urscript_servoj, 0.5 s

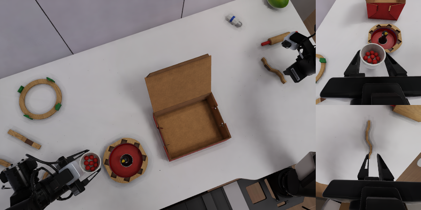R joints -26 109 -77 45 11 -40, 323 -454 52, 24 7 -97, 26 -97 0, 22. L joints 3 94 -39 10 -53 72, 273 212 74, 28 -78 -57, -96 -25 -13, 58. Camera 171 51 843, 24 -9 -97, -36 -93 0
servoj([-0.4600, 1.9062, -1.3432, 0.7845, 0.1938, -0.7043]) # right
rq_move(198) # right
servoj([0.0585, 1.6438, -0.6840, 0.1695, -0.9298, 1.2631]) # left
rq_move(103) # left

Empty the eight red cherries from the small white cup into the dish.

rq_move(197) # right
servoj([-0.2846, 1.5171, -0.7633, 0.2288, -0.3377, 1.1906]) # left
rq_move(211) # left
